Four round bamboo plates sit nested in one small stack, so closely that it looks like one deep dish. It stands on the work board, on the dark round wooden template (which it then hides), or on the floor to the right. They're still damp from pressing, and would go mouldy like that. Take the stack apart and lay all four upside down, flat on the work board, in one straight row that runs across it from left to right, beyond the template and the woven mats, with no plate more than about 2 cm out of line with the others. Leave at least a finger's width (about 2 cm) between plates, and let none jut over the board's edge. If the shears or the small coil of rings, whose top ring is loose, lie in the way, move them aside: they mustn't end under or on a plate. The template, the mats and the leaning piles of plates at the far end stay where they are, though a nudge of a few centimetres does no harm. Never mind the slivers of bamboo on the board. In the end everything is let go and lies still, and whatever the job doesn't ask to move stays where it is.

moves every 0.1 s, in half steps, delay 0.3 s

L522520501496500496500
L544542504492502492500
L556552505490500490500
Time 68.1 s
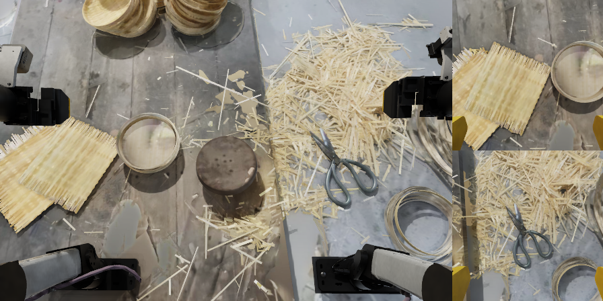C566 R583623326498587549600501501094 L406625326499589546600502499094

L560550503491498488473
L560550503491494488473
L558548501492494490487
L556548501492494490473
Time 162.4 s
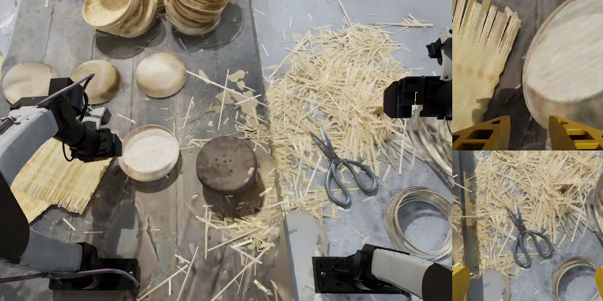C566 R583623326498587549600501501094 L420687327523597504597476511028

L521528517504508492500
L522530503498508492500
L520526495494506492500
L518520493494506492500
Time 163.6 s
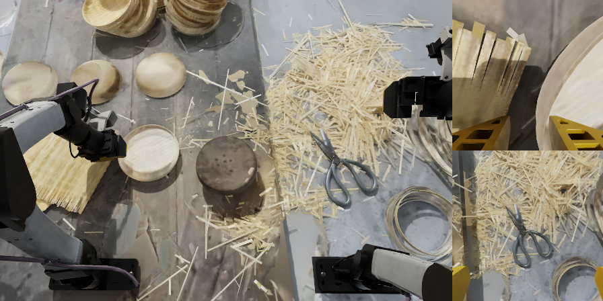C566 R583623326498587549600501501094 L422696330530595501595470508007

L492504498498500506500
L492504498
L492490500
L492476500
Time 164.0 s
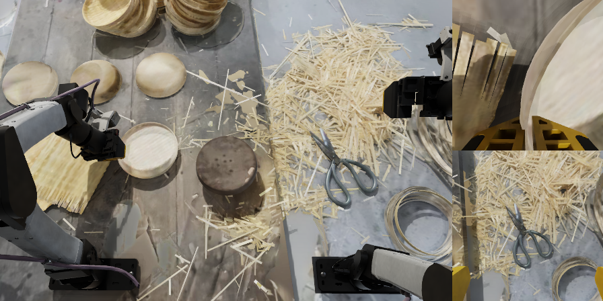C566 R583623326498587549600501501094 L423696331534594501594466506002

L492448504
L492424504
L495432514508500504498
L497444524514500503499
L501456524516500499499
L505462520514498497499
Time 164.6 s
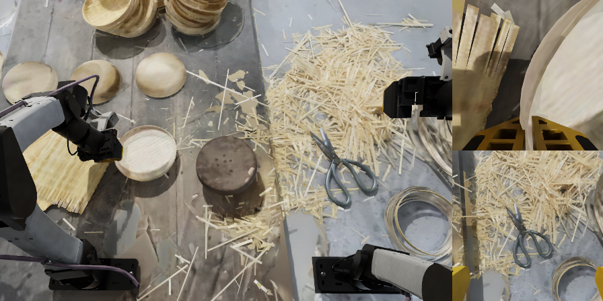C566 R583623326498587549600501501094 L422691328530595495595471508002

L505462520514498495499
L505460520514498495499
L505466520512498495499
L507478514508498496499
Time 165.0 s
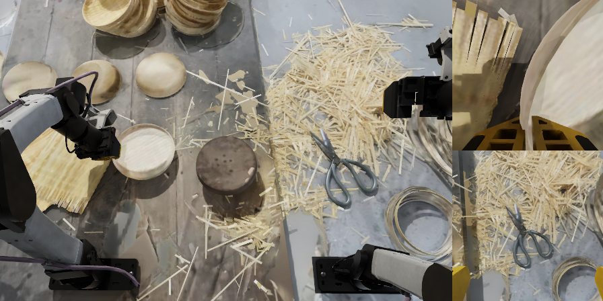C566 R583623326498587549600501501094 L421691329528596496596472507002

L506492504
L504498500
hold
hold
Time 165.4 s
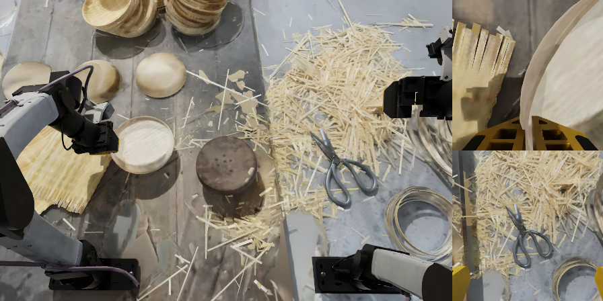C566 R583623326498587549600501501094 L422687331529596501595471506002

hold
hold
hold
L509490522510512508499
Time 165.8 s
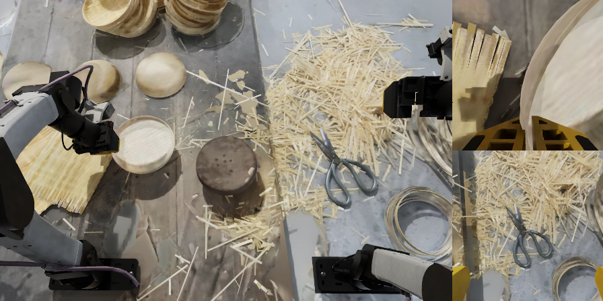C566 R583623326498587549600501501094 L422686331530595501595470506002

L522480545521522513499
L529472563529530521499
L527472569535534524499
L525474569537534528499
L525472569535534530499
L525470569537534530499
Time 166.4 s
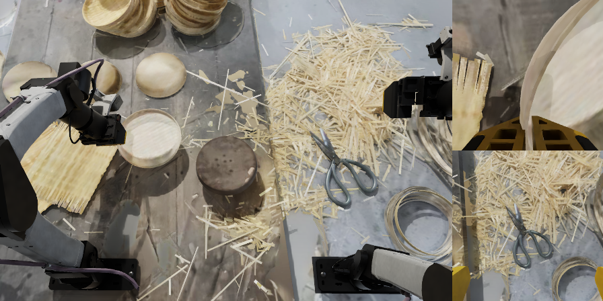C566 R583623326498587549600501501094 L429682340524596511597477489002

L525470573539534530499
L527472569537534530499
L529472569537532530499
L531472571539532530499
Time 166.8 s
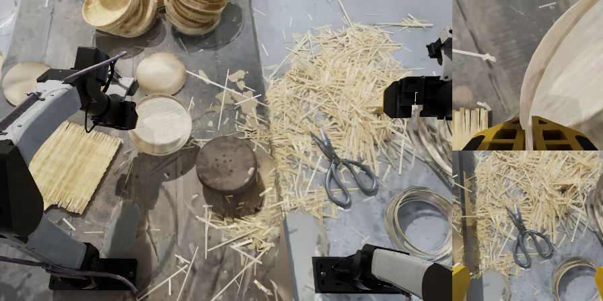C566 R583623326498587549600501501094 L435677350518595525595490472002

L531476569538530532499
L533478569538530532499
L535482570538530532499
L537488568536530532499
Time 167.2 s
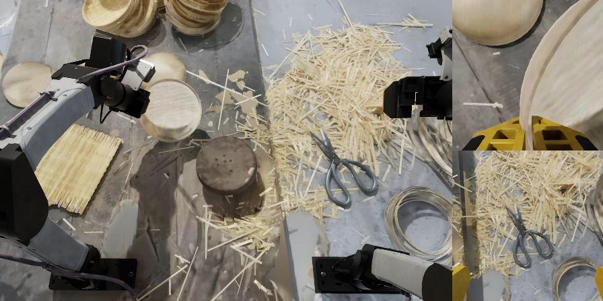C566 R583623326498587549600501501094 L443670362513588546589510455002

L539496566534528532499
L541500566534528532499
L543500566536526532499
L543502566536526534499
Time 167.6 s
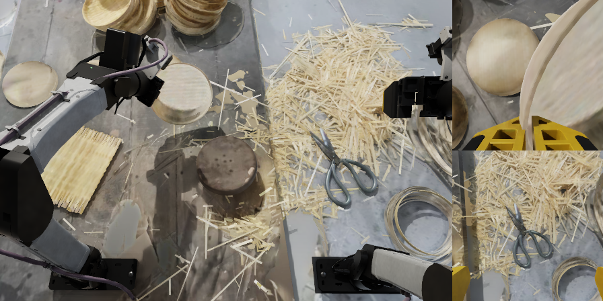C566 R583623326498587549600501501094 L451663372514578561580528447002

L545502564536526534499
L545504562534526534499
L547506562536524534499
L547508560536524534499
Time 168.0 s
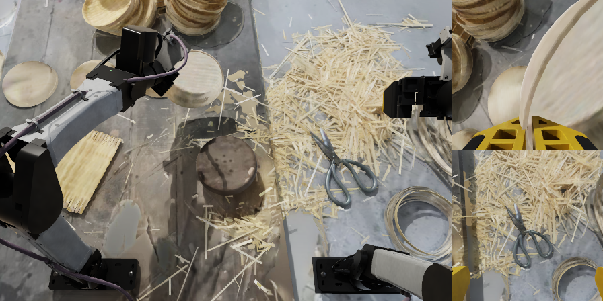C566 R583623326498587549600501501094 L460659382517563576568548445002

L549512558536524534499
L547516556536524534499
L549518556536524534499
L550522552536524532499
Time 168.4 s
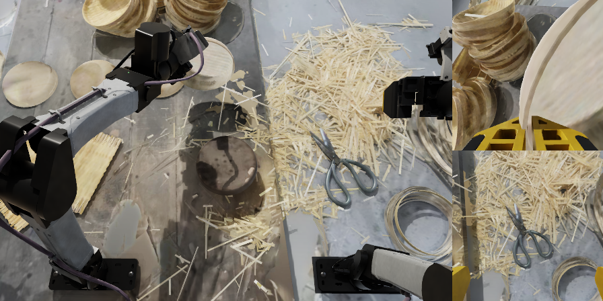C566 R583623326498587549600501501094 L469654392522546586555567450002

L552524550536524532499
L554528544535524530499
L556530541535524530499
L554536538535524530499
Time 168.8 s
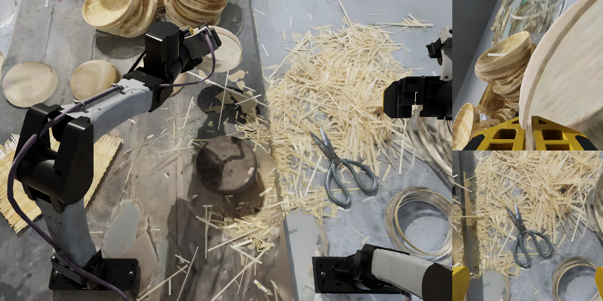C566 R583623326498587549600501501094 L477651402529525592540584464002

L554538534537524530499
L549544530537524528499
L547548528537524528499
L541554524537524528499
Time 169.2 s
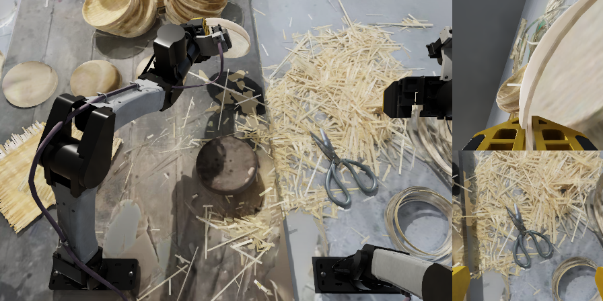C566 R583623326498587549600501501094 L484650408539507592528594481002

L537556522537522528499
L533562516539522528499
L523564515541520528499
L509572512525512523499
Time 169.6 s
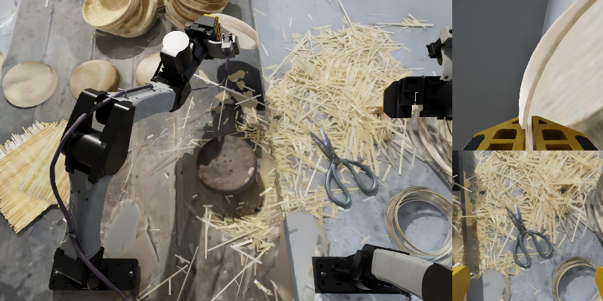C566 R583623326498587549600501501094 L493651411551490586518598501002

L500574510511504518499
L496562506504500510499
L494552506502498506499
L492548506
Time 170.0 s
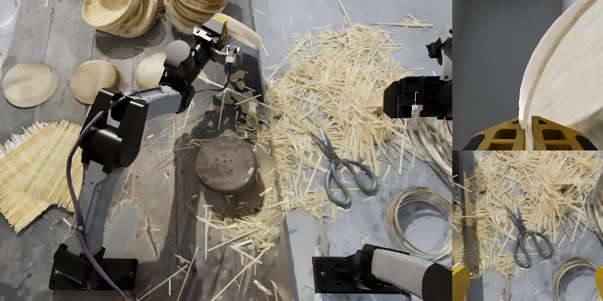C566 R583623326498587549600501501094 L495656412558483579510599514002

L490554508
L490556508
L490562508
L490558508
